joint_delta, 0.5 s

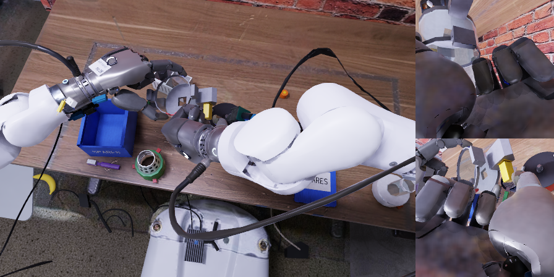R joints 17 -43 -72 -134 -61 56 45, 433 44 276, 85 -4 -52, 14 -94 30, 25, tips -49 -146 230, -47 -176 230, -20 -138 138, 3 -141 131, 16 -149 122. L joints 64 66 5 -115 12 -21 -3, 481 136 262, 11 -55 -83, 94 -21 26, 87, tips -82 123 214, -85 225 213, -36 150 119, -14 155 117, 2 161 108. Camera 187 0 810, 36 6 -93, 17 -99 0

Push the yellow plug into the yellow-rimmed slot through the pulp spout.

R504485500473515493512503t500499500i500500500r500500500 L500500500500500500500457t500500500i500500500
